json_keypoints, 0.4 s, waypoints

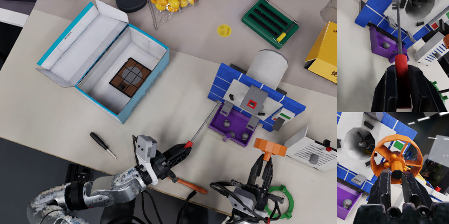R 295 -159 145, 97 7 23, -6 -85 52, 13. L 262 18 80, 82 -54 -18, -30 -68 67, 13. Camera 140 12 807, 25 11 -96, 39 -92 0
{"right": {"points": [178.1, -167.9, 117.6, 295.6, -145.4, 136.2, 293.7, -173.3, 153.1]}, "left": {"points": [163.8, 82.4, 101.5, 257.4, 6.2, 91.1, 267.4, 28.9, 68.6]}}

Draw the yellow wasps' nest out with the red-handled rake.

{"right": {"points": [178.0, -168.0, 117.9, 295.2, -150.8, 139.7, 294.1, -167.9, 150.1]}, "left": {"points": [177.3, 77.5, 93.4, 262.3, -7.8, 89.7, 270.4, 3.3, 75.1]}}
